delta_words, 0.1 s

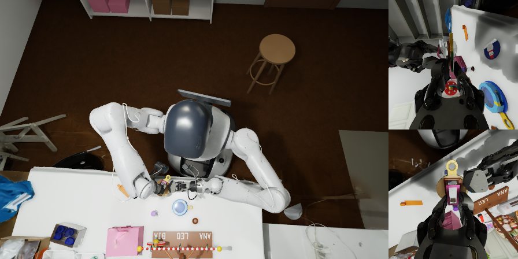R -179 1181 75, 22 97 6, 86 -16 -48, 27. L -129 1212 77, -99 13 -3, 13 99 1, 6. Camera 1340, 0 95 32, 100 0 0

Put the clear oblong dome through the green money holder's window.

R right 1 down 8 away 1 tipright 1 close 27 L right 0 tipaway 0 close 6
